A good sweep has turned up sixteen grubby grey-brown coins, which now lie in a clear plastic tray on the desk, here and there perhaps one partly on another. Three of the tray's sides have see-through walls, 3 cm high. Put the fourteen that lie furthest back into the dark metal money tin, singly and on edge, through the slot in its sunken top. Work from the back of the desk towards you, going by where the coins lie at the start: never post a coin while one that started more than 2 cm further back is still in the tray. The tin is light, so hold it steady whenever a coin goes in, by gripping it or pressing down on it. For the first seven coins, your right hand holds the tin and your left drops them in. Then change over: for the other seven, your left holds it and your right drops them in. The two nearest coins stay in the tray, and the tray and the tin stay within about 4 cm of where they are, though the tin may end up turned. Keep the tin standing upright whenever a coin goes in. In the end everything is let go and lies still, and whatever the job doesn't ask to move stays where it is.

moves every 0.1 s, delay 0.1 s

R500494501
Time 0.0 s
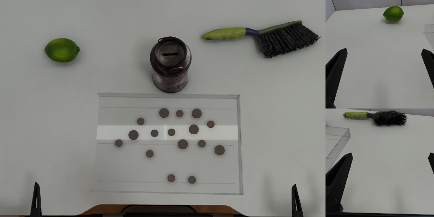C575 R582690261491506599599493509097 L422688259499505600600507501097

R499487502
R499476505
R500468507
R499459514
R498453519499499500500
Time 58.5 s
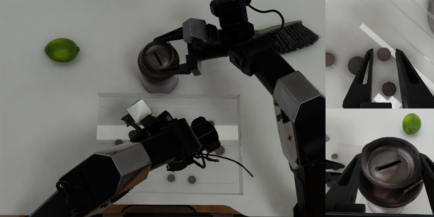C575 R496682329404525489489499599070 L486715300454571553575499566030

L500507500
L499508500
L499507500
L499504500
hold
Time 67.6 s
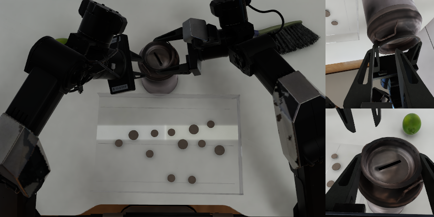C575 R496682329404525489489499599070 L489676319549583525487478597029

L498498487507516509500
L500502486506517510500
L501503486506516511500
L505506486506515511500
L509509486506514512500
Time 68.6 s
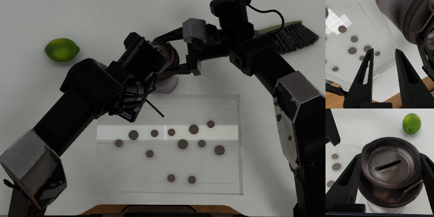C575 R496682329404525489489499599070 L493683306519594529549466580029

L521523486507512515500
L522525487506512515500
L521526489506512516500
L522528490506513516500
L524529491506513515500
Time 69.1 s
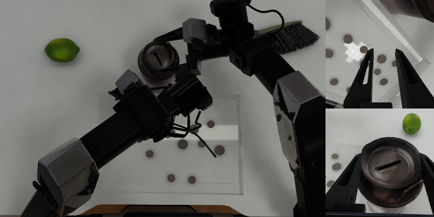C575 R496682329404525489489499599070 L501692302501593538570472566029

L525528493506514514500
L525526494506515513500
L525525495507516512500
L527523496508516510500
L527519496508516509500
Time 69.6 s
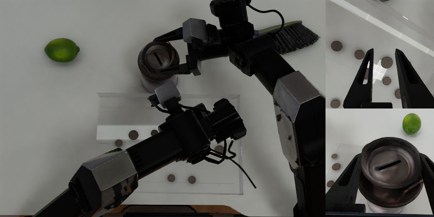C575 R496682329404525489489499599070 L513703300492585552590484540029

L527517497508516509500
L526516497508516508500
L524515497507514507500
L517510497505510505500
L514508498504508503500
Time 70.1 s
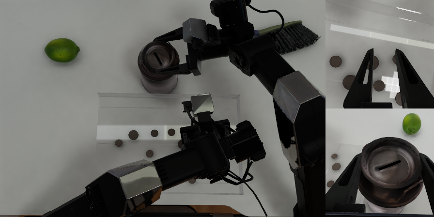C575 R496682329404525489489499599070 L524708300495576564599494515029

L512508499504507503500
L511506498504506503500
L510505498503505502500
L508505498502504501500
L506506499502503501500
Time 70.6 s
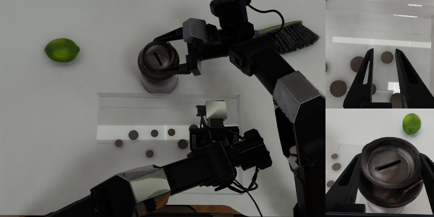C575 R496682329404525489489499599070 L529711300498573569600498506029

L504507499502503501500
L504507498502503501500
L502504498
L502500499
L501498499
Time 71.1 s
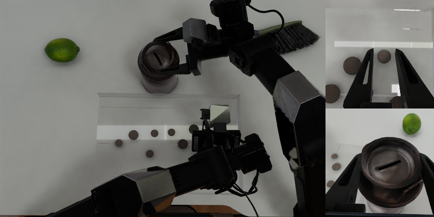C575 R496682329404525489489499599070 L530714300499571570600500502029

L501498499
L501498499
L502497500
L501498500
hold
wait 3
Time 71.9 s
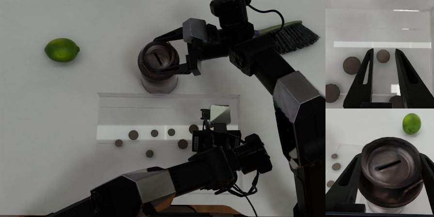C575 R496682329404525489489499599070 L530714300499571571600500502029

hold
L500503499
L500506499
L498508499
L498506499
L498505499
L499506500
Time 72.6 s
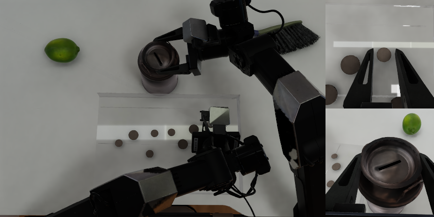C575 R496682329404525489489499599070 L530716299499571571600499502029

L499505500
L499503500
L499502500
L499502500
L499502500
L499502500
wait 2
L499501500500500501480
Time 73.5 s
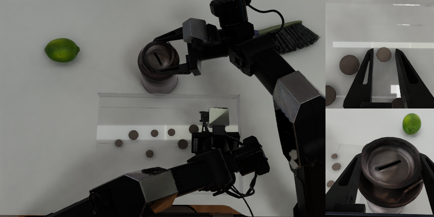C575 R496682329404525489489499599070 L530717299500570571600499502029

L500501500500500500480
L500500500500500500489
L500500500500500500493
L500500500500500500493
L500500500500500500493
L500494500499499499490
L499488501
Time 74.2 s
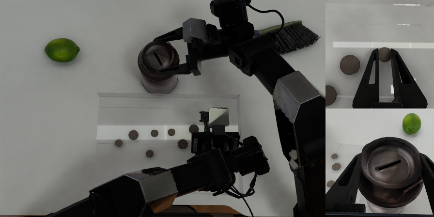C575 R496682329404525489489499599070 L530717299499571571600500502018

L496480502497494493490
L491476503495489488490
L487474506494487486490
L487474507494486486490
L486476506494486486490
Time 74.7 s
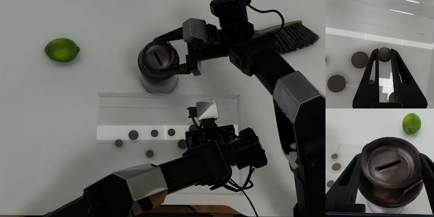C575 R496682329404525489489499599070 L526711299499576564598487517018

L487479505494486486490
L485479505494485486490
L485479505494485486490
L486477506494486486490
L485475506494486486490
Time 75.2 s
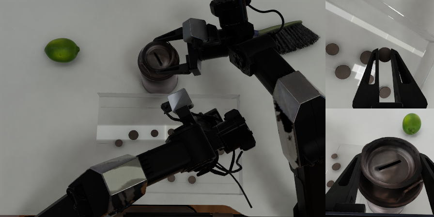C575 R496682329404525489489499599070 L519703301503584554583468546018

L484474507494486486490
L484473507494486486490
L484472507494486486490
L484471508494486486490
L483472508494486486490
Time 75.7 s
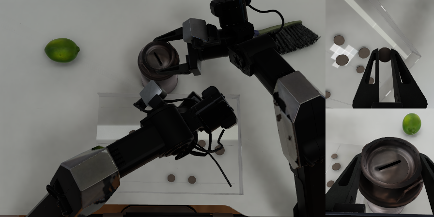C575 R496682329404525489489499599070 L512693303510589545560459569018

L482473509494486485490
L482473509494486485490
L481473509494486485490
L483475509494486485490
L483477510494486486490
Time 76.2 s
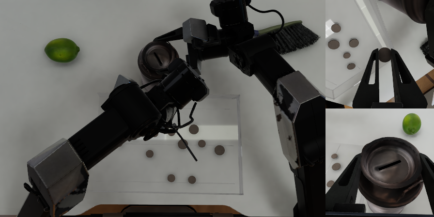C575 R496682329404525489489499599070 L505684306521590538533457584018

L486480511495486486490
L487482512495486486490
L489485512494486486490
L489487514494486486490
L491489515494486486490
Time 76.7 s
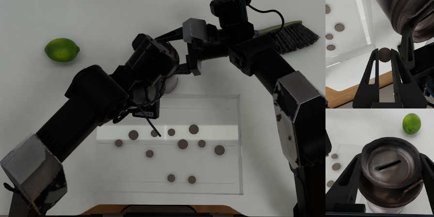C575 R496682329404525489489499599070 L499677311535587534499464593018

L491491515493486487490
L492493516493486487490
L493494517493486487490
L492495518493486487490
L492497518493486488490
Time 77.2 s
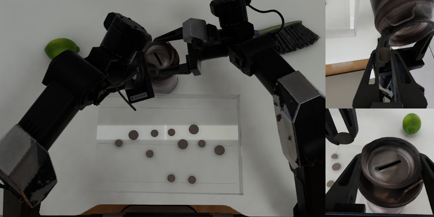C575 R496682329404525489489499599070 L496674318547582533469481593018

L493500519492486488490
L494502519492487488490
L496502514495492493490
L499506509497496498490
L503508507498497498490
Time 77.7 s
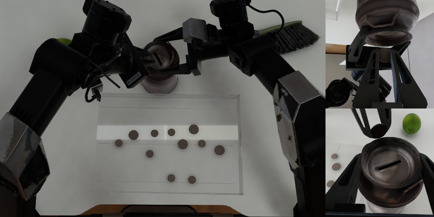C575 R496682329404525489489499599070 L493674325553578534451496587018

L504510507498497498490
L502509505498498499490
L502506504
L502506504499499499490
L503507504
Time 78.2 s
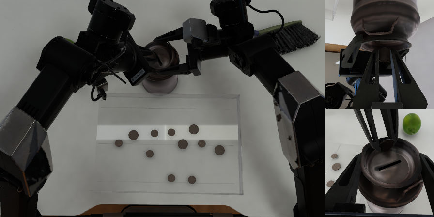C575 R496682329404525489489499599070 L495678327554577533448499586018

L502507503
L501505502
L501502501
hold
hold
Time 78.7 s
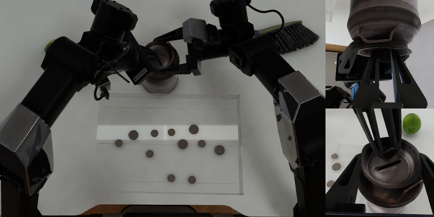C575 R496682329404525489489499599070 L496680328554577533448500585018

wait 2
L501503500
L502506501
L502507500
L502504500
L501504499
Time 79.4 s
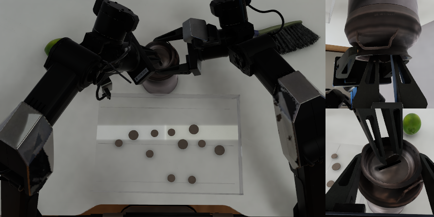C575 R496682329404525489489499599070 L496682329554577533448500585018

L501504499
L500504499
L500503499
L500502499
hold
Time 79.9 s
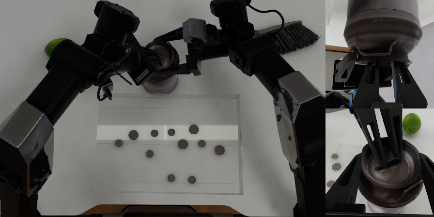C575 R496682329404525489489499599070 L496683329554577534448499585018

hold
hold
hold
L500501499500500501514
L501501499500500501506
hold
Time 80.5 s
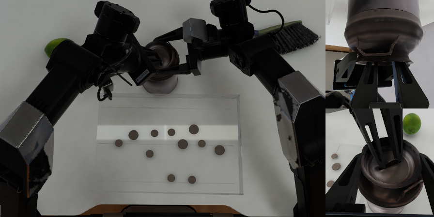C575 R496682329404525489489499599070 L497683329554577534448499585025

hold
hold
hold
hold
L498495499
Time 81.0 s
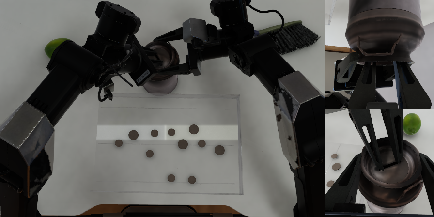C575 R496682329404525489489499599070 L497683329554577534448499585023

L497489498
L496482492503504502500
L497476488506507503500
L498478484508510507507
L501481479509513509507
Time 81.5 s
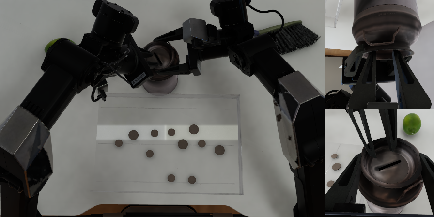C575 R496682328404525489489499599070 L494678324550580533455492589025

L503487479509514510505
L502490480509514511500
L501492481508514511500
L502494481507514511500
L502498483507514511500
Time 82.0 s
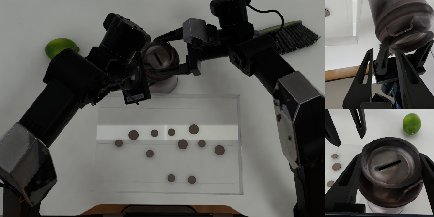C575 R496682329404525489489499599070 L494677315539587531482474595030

L503501484506514512500
L503506484505514513500
L505510486505514513500
L506517486504513513500
L506522486503513514500
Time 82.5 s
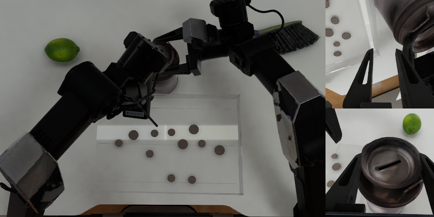C575 R496682329404525489489499599070 L495681308524592531512465593030

L507523488504513514500
L509523489504513514500
L509524489504513514500
L510524490504513514500
L509522490505513514500
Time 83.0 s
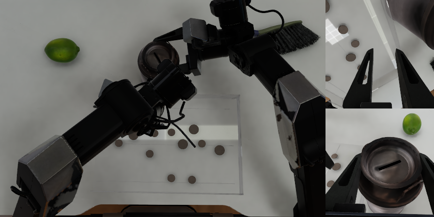C575 R496682329404525489489499599070 L497692303506594534542467585030

L510521491506513514500
L510520491506513514500
L510519491505513514500
L509517491505512514500
L509517491506511515500
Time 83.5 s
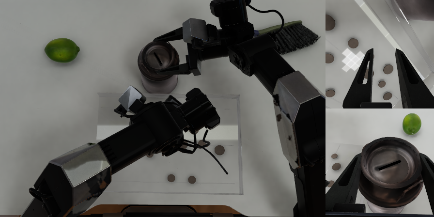C575 R496682329404525489489499599070 L500700299490589544566473570030

L508516491506511515500
L508517491505512516500
L507516491505511516500
L508516491506511516500
L507511494503507509500
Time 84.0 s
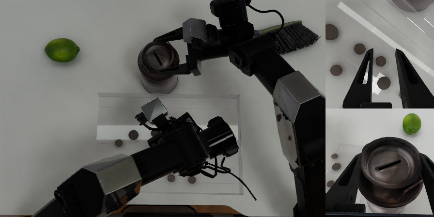C575 R496682329404525489489499599070 L502706296475579556583488554030

L506511495502505507500
L504509497503505507500
L506508496503506507500
L506508495503505506500
L504508497502504504500
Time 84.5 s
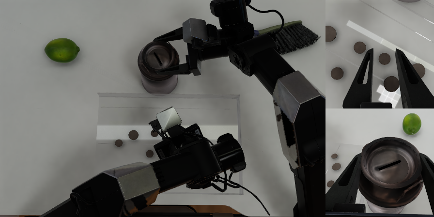C575 R496682329404525489489499599070 L504710294470573562589497546030

L503509497501503503500
L503508498
L503505499
L502502500
hold
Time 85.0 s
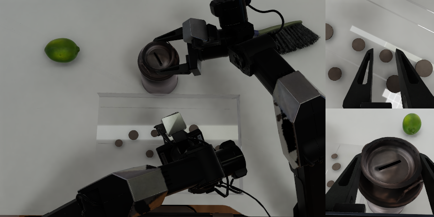C575 R496682329404525489489499599070 L504713294469571563590500544030

L502499500
L502499500
L502499500
hold
hold
hold
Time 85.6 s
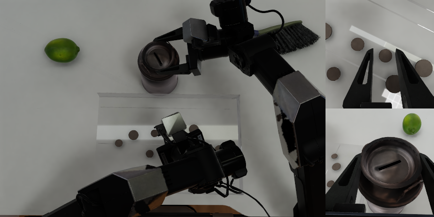C575 R496682329404525489489499599070 L505714294469571563590500544030

L501503500
L502506500
L501508500
L501507500
L500508499
L500509499
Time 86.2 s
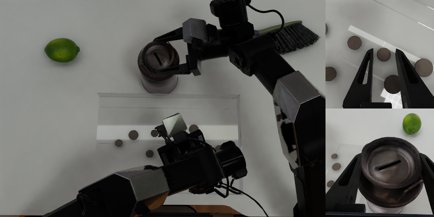C575 R496682329404525489489499599070 L505716294470571563590499544030

L500507500
L500504500
hold
hold
hold
L500501500500500501480
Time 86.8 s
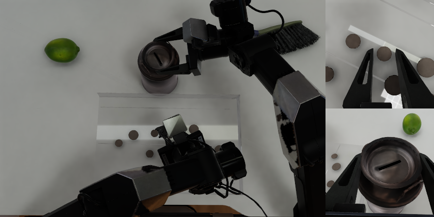C575 R496682329404525489489499599070 L505717294470571563590499544030

L500501500500500501480
L500502500500500500489
L500501500500500500493
L500501500500500500493
L500501500500500500493
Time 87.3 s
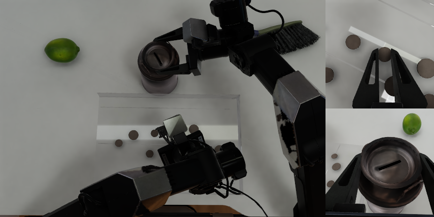C575 R496682329404525489489499599070 L505717294469571564590499544018

L500495500499500499490
L500488500499499498490
L498479502497494493490
L496472505497491487490
L494470509496489484490
L492470509496487483490
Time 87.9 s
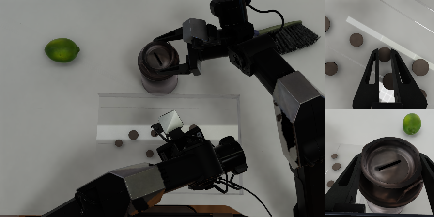C575 R496682329404525489489499599070 L505713293472577557586493551018

L492471510497487483490
L492473509496487483490
L491473509496487483490
L491472510497486483490
L490472510497486484490
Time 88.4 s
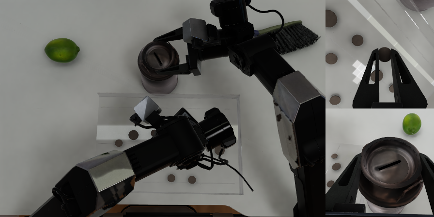C575 R496682329404525489489499599070 L502702297485589544565476572018

L490471511497486484490
L488472512496486484490
L488472512496486484490
L487472513497486484490
L488472513497487484490
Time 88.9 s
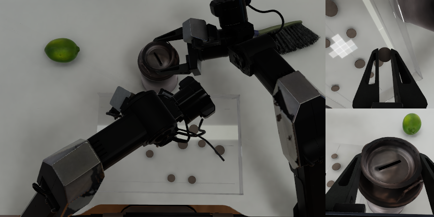C575 R496682329404525489489499599070 L498692301501594534539469587018

L488472513496487484490
L488473514496487483490
L489476515497487483490
L490477515498487484490
L492477515498487484490
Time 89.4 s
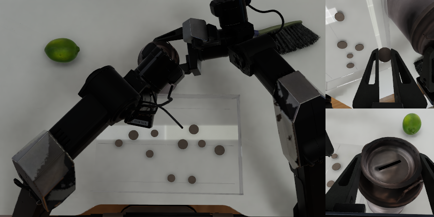C575 R496682329404525489489499599070 L494684306518594528513470594018

L494479516498487484490
L494482518498486484490
L495484518497485485490
L495486517496485485490
L497488518497486485490
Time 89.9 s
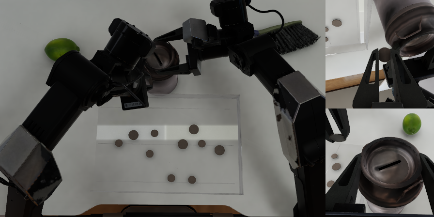C575 R496682329404525489489499599070 L493676314539587529480478595018

L497492519496486486490
L496492518495486487490
L498495520495486487490
L499499520495486488490
L498502513496491493490
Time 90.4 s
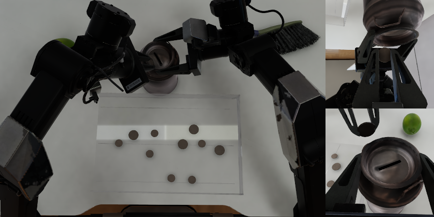C575 R496682329404525489489499599070 L494674323552579532456493589018

L499505508498496497490
L502506507499497498490
L502508506498497499490
L502508505
L501506504499498499490
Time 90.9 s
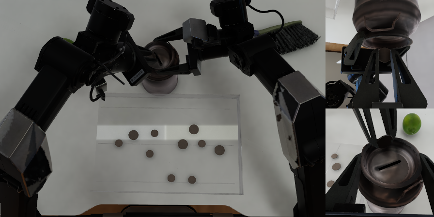C575 R496682329404525489489499599070 L495677327554577533449499586018

L501505503
L501506502
L501505502
L500503501
hold
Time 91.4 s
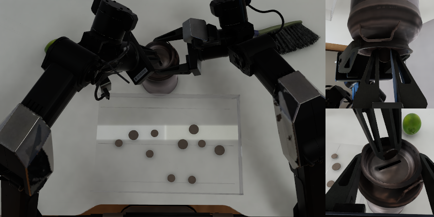C575 R496682329404525489489499599070 L496680328554577533448500585018

L499498500
L499498500
L499498500
L499498500
hold
L500502500
L501505500
L501507500
L501505500
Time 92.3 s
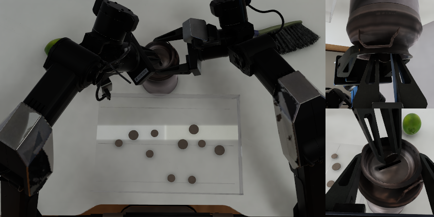C575 R496682329404525489489499599070 L496682328554577533448500585018

L501504499
L501505499
L501504499
L500502500
hold
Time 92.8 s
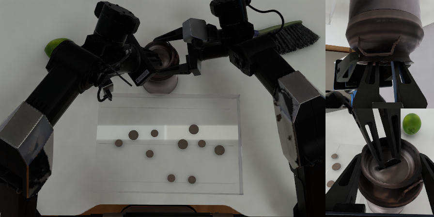C575 R496682329404525489489499599070 L496683329554577533448500585018

hold
hold
L500501500500500501514
L500501500500500501506
hold
hold
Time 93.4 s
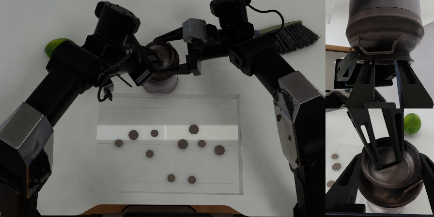C575 R496682329404525489489499599070 L497683328554577534448500585023

hold
hold
hold
L499496498
L497489498
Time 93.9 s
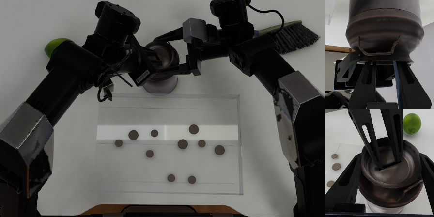C575 R496682329404525489489499599070 L496683328554577534447500585023

L495481492502505501500
L495475489505509502500
L495478485506513504508
L496483482507516506508
L497488481507516507500
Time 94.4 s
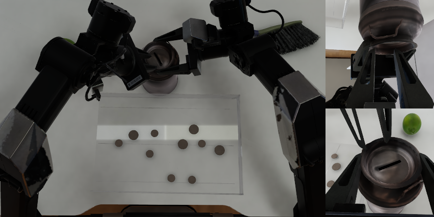C575 R496682329404525489489499599070 L494677323552580529461492592028

L498491481506516507500
L499494481506516508500
L499496482507515509500
L501501482506515511500
L501503482506514512500
